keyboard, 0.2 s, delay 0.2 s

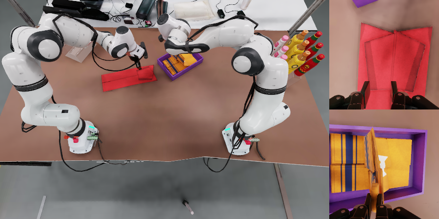R 111 906 793, 31 93 21, 74 -38 55, 11. L -182 998 740, 14 99 4, 28 0 -96, 32. Camera 1088, 1 93 36, 100 -1 0

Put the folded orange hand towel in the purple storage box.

R> a7 f17 s6 i1 l1 x11 L> a25 f2 s7 k1 q7 l1 x1
